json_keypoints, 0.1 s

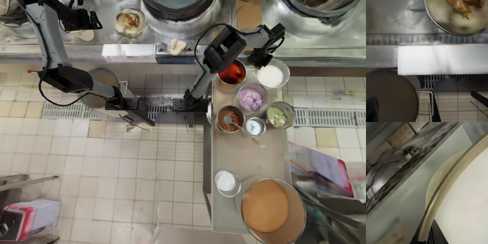R 211 -592 90, -8 -37 -93, -62 -71 34, 4. L 272 256 317, 45 0 -89, 2 -100 2, 98. Camera -263 -228 870, 19 7 -98, 4 -100 -6
{"right": {"points": [220.8, -547.2, 200.9, 219.0, -583.1, 85.8, 203.8, -600.2, 93.9]}, "left": {"points": [218.8, 256.7, 424.4, 273.9, 197.0, 318.1, 271.1, 315.2, 316.1]}}

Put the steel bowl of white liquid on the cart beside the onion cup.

{"right": {"points": [219.9, -548.8, 173.4, 211.7, -580.2, 57.5, 199.2, -594.5, 63.9]}, "left": {"points": [218.8, 256.7, 424.5, 273.9, 197.0, 318.3, 271.2, 315.2, 316.3]}}
